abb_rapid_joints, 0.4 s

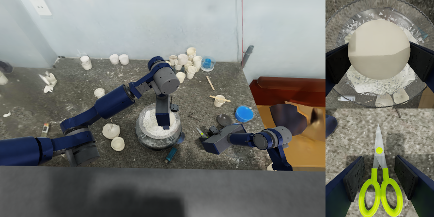R joints -103 76 82 -125 21 83 -17, 412 -215 17, 40 27 -88, 56 -83 0, 45. L joints -124 -118 146 -70 -18 104 24, 449 -19 117, 0 -12 -99, -100 -1 0, 73. Torso joints 499. Base. Head 0 57. Camera 120 2 713, 54 -1 -84, 1 -100 2
T_ROB_R: MoveAbsJ [-102.5,75.9,82.2,-125.1,21.5,83.0,-17.4], vmax, fine, tool0;
T_ROB_R: g_MoveTo 45.5;
T_ROB_L: MoveAbsJ [-123.6,-118.2,146.4,-70.0,-18.0,104.1,23.7], vmax, fine, tool0;
T_ROB_L: g_MoveTo 73.0;
Set_torso [499.3];
Set_base [0.0,0.0,0.0];
Set_head [0.0,57.3];

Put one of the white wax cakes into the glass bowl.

T_ROB_R: MoveAbsJ [-102.5,76.0,81.9,-125.2,21.0,83.0,-17.3], vmax, fine, tool0;
T_ROB_R: g_MoveTo 0.8;
T_ROB_L: g_MoveTo 86.0;
Set_base [-0.1,-0.1,0.0];
Set_head [0.0,57.2];
